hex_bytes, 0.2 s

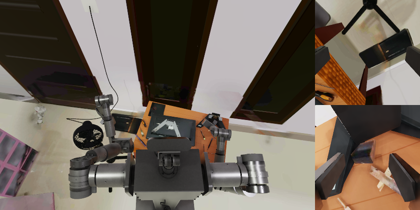R 385 1333 667, 16 81 57, 79 24 -56, 47. L -385 1262 655, 1 100 -1, -73 2 68, 80. Camera 1380, -2 84 54, 100 2 0

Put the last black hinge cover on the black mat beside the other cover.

80E8078248018047F56A6800800800800800800000
